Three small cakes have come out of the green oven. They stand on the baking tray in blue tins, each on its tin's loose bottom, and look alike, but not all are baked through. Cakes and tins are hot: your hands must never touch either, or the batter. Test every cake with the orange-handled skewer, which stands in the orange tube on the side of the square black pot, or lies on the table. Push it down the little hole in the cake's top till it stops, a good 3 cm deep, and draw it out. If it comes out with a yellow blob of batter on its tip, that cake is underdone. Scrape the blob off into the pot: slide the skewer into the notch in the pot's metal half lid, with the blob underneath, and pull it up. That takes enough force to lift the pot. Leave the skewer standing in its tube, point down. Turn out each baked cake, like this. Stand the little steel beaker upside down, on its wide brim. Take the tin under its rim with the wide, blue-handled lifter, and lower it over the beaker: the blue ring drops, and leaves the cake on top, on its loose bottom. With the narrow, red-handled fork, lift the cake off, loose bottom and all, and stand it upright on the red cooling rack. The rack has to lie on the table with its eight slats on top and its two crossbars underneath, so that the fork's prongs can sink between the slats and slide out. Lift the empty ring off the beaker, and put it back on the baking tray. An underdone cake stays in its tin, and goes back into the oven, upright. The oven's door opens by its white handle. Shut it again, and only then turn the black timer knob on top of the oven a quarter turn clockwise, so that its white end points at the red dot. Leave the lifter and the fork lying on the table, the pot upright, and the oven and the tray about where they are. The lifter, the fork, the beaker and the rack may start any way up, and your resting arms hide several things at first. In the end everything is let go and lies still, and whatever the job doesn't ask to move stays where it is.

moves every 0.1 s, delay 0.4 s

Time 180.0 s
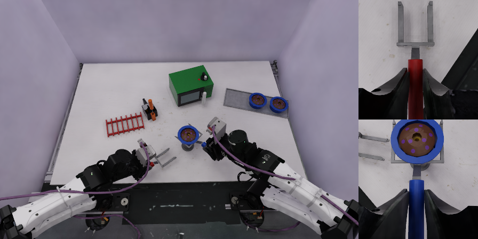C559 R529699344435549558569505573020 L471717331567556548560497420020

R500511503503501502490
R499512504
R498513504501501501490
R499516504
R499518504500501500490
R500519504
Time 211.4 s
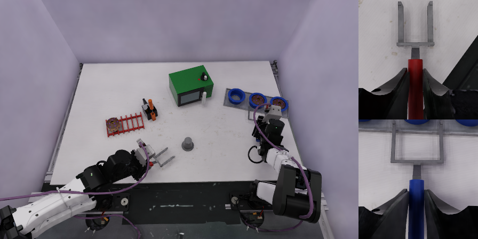C559 R595723377516549586598505479020 L470718331565556551563497422020

R505498525 L505492496501504498490
R504499524 L504493497501504499490
R505499525 L504494497500504499490
R505498525 L504494497500504499490
R502499517 L505494496500504499490
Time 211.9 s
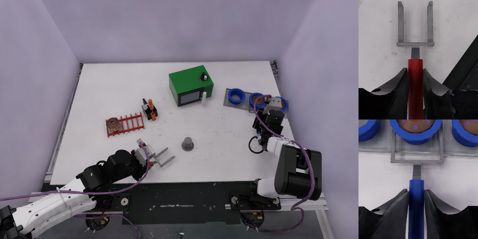C559 R597722386516549586598505479020 L470718331566556550562497422020

R499499508 L505494496500504499490
R497496497497500500490 L505494496500504499490
R497492491495500501490 L504493497501503499490
R499485490495501501490 L504493497501503498490
R499480490496501501490 L504493497501503499490
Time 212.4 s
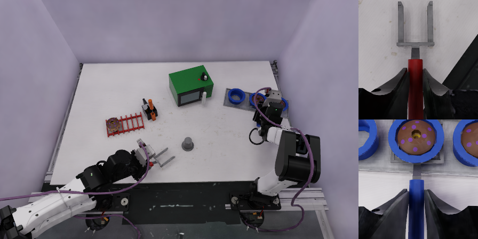C559 R598723395516549586598505479020 L470718331566556550562497422020

R498475490496501501490 L504494497500503499490
R498473489495500501490 L504494497500503499490
R492467489497497500490 L504494497500503499490
R487461489499493500490 L504494497500503499490
R479462484500490500490 L504494497500503499490
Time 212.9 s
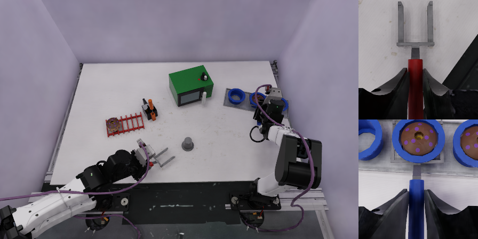C559 R597719394515551585598505480020 L470718331566556550562497422020

R473465479499488500490 L504493497501503499490
R468471475499486500490 L504493497501503499490
R465474473499484501490 L504493497501503499490
R465487470498484501490 L504494497500503499490
R464498466496484502490 L504494497500503499490
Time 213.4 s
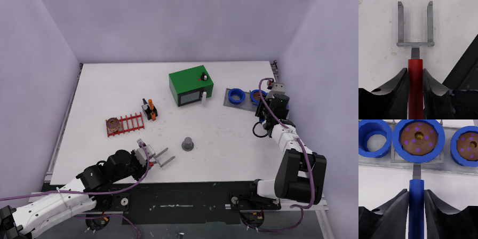C559 R595707391512553584599504483020 L470718331566556550562497422020

R462503465496483502490 L504494497500503499490
R460509463496482502490 L504493497500503499490
R460513461495482502490 L504493497501503499490
R460514461495482501490 L504494497500503499490
R461512463495482501490 L503496497500503499490
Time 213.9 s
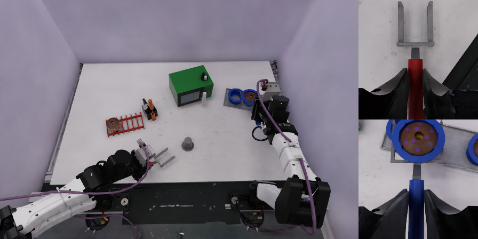C559 R584698383498551586600503500020 L470718331566556550562497422020

R462511464495483501490 L503496497500503499490
R464511464495483501490 L503496497500503499490
R464512463495484501490 L503497497500503499490
R467513464495485501490 L503497497500503500490
R468513465495487501490 L503497497500503500490
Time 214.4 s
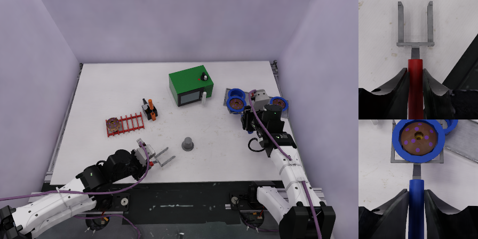C559 R570697372481551584598503521020 L470718331566556550562497422020

R470513467495488500490 L503497497500503500490
R470512467495488500490 L503496497500503499490
R471510469495489500490 L503496497500503499490
R473508470495490500490 L503496497500503499490
R473504471496490501490 L502497497
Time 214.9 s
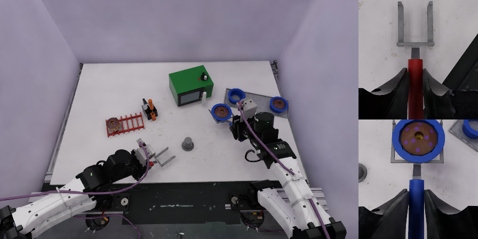C559 R555695361461551577590503544020 L470718331566556550562497422020

R472499473497490501490 L502497498
R471496478499490503490 L502497498
R472494484501491503490 L502498498
R479493491501495504490 L502498497
R482495495502497504490 L502497498
